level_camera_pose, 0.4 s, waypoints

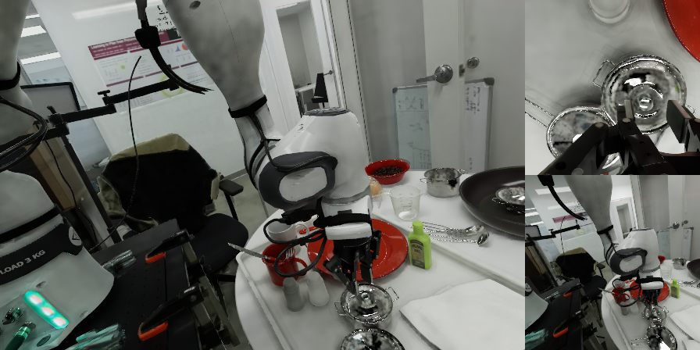R 80 413 397, 0 100 1, 85 0 53, 37. Camera 507, -10 34 93, 96 28 0
R520603349500600501585500553037

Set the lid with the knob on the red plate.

R521609349500600501584500554038
